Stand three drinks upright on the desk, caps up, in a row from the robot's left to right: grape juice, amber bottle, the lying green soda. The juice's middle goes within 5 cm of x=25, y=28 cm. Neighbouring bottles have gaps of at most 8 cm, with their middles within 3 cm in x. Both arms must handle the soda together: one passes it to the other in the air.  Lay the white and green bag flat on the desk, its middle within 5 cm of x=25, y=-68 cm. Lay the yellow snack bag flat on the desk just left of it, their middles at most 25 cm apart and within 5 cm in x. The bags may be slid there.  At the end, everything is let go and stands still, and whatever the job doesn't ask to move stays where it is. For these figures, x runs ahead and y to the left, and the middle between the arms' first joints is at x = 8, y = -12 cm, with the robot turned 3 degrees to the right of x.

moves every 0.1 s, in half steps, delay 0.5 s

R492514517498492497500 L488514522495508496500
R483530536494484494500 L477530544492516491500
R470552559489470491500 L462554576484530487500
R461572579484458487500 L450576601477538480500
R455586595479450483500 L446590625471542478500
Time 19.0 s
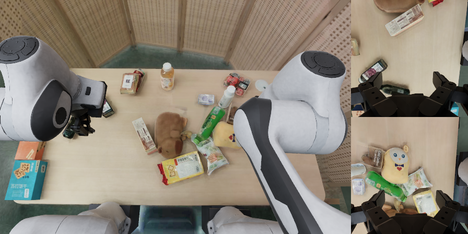C569 R562647298500600497496497400085e556561182 L435644307499600502495502400085e432561187

R452594604475446481500 L447598639468544478500
R449598607472446480500 L452600650468544478500
R449600607475444481500 L455598653468544478500
R452600604475444481500 L457598647468544478500
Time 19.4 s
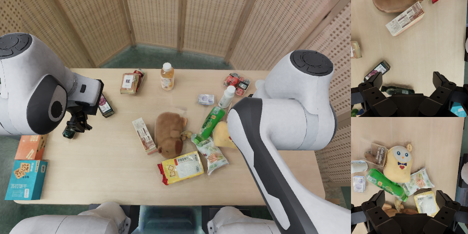C569 R559650301502600498503498400085e557559187 L431647311503600501486501401085e431558194

R456598599476444482500 L456596643469544480500
R460598592476444482500 L456602635471544478500
R464600587478444481500 L455608627473544477500
R473604578478446481500 L456620611472544476500
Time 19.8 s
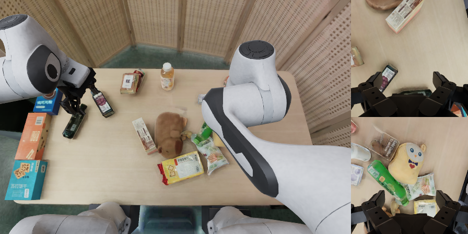C569 R551663315515598490530486406085e556553212 L421661331513598486462492408085e429554229

R477608570478446481500 L458628598473542475500
R492606556479448483500 L467626577474540476500
R504602545480450485500 L477620559477536477500
R514588529485460488500 L488602537482528481500
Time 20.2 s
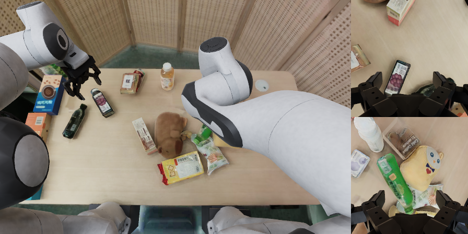C569 R544677328527595486552473419085e553555237 L414675349516594470441485421085e428564262

R521574517487468492500 L495584518488520486500
R519546511491480494500 L498548508492512491500
R517524511495486496500 L501520504496506493500
R512510514498490497500 L499500503497504495500
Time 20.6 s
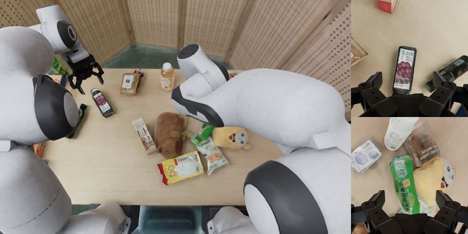C569 R542691335540591485567460438085e550561254 L408693360518587455425482437085e426581284

R509504513499492498500 L499494503497504495500
R509506511499494498500 L500496500497504495500
R508506509499494498500
R507506507
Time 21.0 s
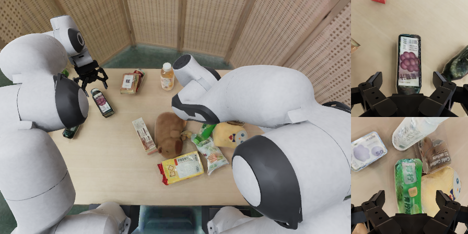C569 R543700336544589485572455447085e549565261 L407705362518585450420483443085e423592292

R504508507 L500506500
R501506504 L500506500
R499506503 L500504500
hold
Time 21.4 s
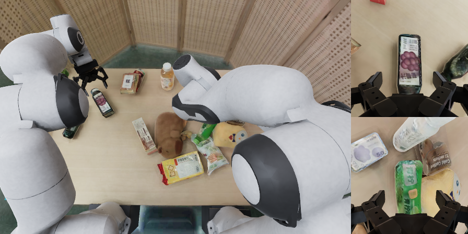C569 R544700336544589486573455448085e549566261 L407703362518584449419484444085e423593292

hold
hold
hold
hold
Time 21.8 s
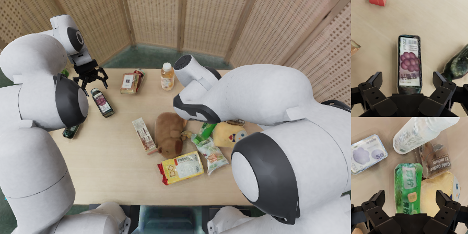C569 R545701337545588486574455450085e549566262 L407704362519584448418485445085e423594293

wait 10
R511524495499500498500 L504522485
R523548492498502497500 L509546470
R533572488497502495500 L514566459
R538588484497502495500 L519578453
R532584483 L519572456
R526572485 L517560464
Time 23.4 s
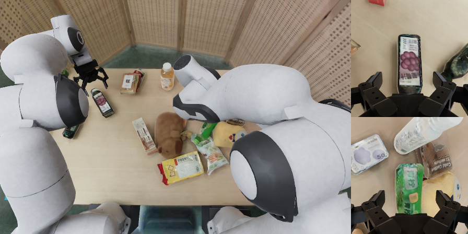C569 R545701338545588486574454450085e548567263 L407704362519583448418484445085e423594293

R515546490 L512536478
R507524493 L506518491
R501508497 L504508499
R498504497 L504504502
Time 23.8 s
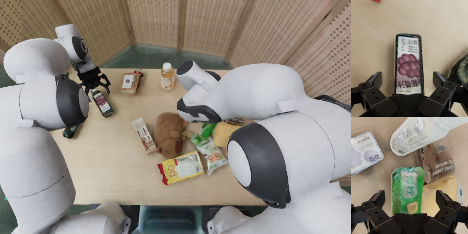C569 R550709337547587485573452452085e548569266 L408712357519583447418484445085e423594293

R498502497503504501460 L504504502506498501460
R498502497503504501460 L504504502506498501460
R499502496503504501460 L504502499503498501460
R499502496502502499460 L505498497502498499460
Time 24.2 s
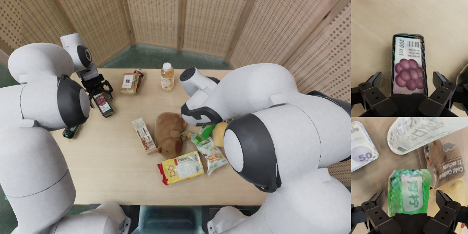C569 R553716335548586484573451452085e548572271 L410718353519582447418483445085e423594293

R501502494500502500460 L503498498502498499460
R501502494500502500460 L503498498500498500460
R501502494498502501460 L503498498500498500460
R501502494 L503498498
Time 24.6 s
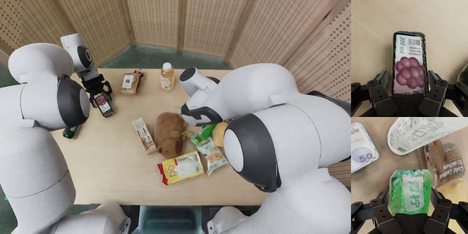C569 R552716336547587485573452451063e548572271 L410718353518583448418484445061e423594293

R501502494
R499502496
R499502496
R497482495 L502474499
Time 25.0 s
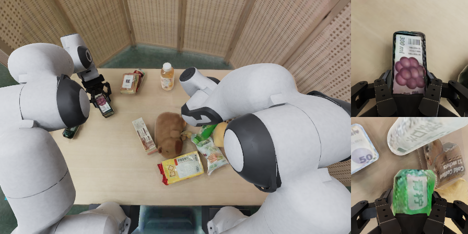C569 R552716336548587485572452450058e548572271 L410718353518584448418484445053e424594293

R492464496 L504450495501496502490
R483444492494502506490 L507424481503488515490
R473422489491504511490 L508406466505478528490
R459402482486508522490 L508394444506470542490
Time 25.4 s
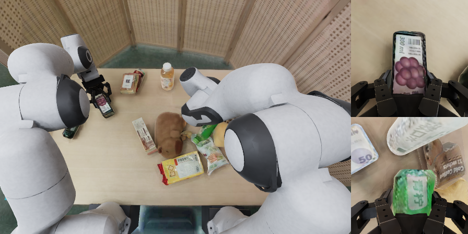C569 R552716336547587485572452450058e549572271 L410718353518584448418484445053e424593292

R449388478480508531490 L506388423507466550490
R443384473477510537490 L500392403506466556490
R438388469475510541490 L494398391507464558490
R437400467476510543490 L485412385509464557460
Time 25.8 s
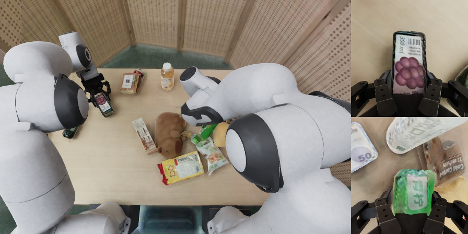C569 R551715335546587483572452449058e549572270 L411714352518585450421482442053e425589290

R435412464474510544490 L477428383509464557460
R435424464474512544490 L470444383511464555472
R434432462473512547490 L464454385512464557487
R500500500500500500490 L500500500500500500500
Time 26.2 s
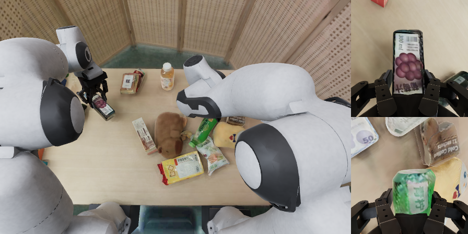C569 R544705330531590471574458447057e551567264 L412699344506589455439467428047e431573277

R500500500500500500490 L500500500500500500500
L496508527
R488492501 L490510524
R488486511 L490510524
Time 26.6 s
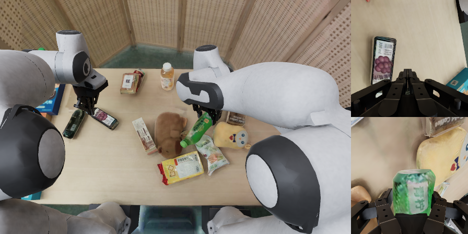C569 R534695321507589456576467444057e553564259 L409686324487589457471455416001e433560257

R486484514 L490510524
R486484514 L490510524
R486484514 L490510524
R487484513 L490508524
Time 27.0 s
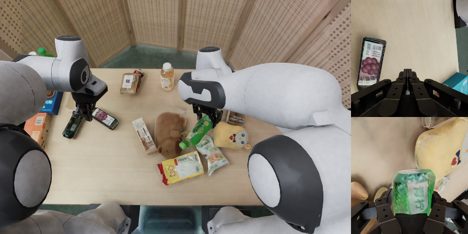C569 R536697320508589455575465444057e554564259 L411685321488590458471456415001e432558252

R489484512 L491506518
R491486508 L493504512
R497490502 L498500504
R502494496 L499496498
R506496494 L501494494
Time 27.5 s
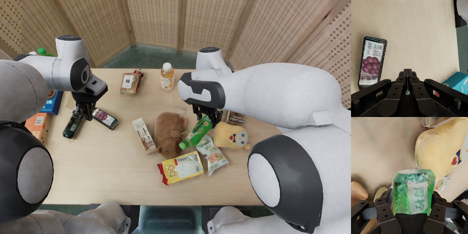C569 R536697320508589455575465444057e554564259 L410686322487590457471456415001e432558253

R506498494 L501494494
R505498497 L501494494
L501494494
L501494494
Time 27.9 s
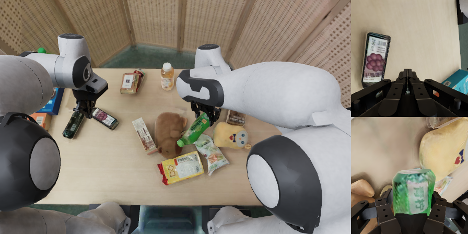C569 R534695322507590456575467443057e554564259 L409687325486589457471455416001e433560256

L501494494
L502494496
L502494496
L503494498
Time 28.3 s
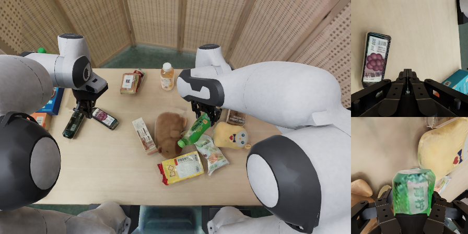C569 R534695322507589455576466444057e554564259 L409687325486589457471455416001e433560256

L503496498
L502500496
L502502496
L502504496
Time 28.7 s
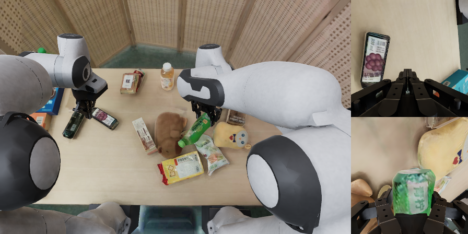C569 R534695322507589456576467444057e554564259 L409687325487589457471455416001e433560256

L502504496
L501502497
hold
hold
